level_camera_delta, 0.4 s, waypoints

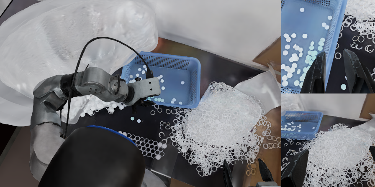R 263 573 10, -2 28 96, 100 1 2, 82. L 35 646 204, 65 76 8, 13 -1 -99, 21. Camera 753, 0 94 33, 100 0 0

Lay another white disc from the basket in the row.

R500500500500500500500 L539537567492453524501
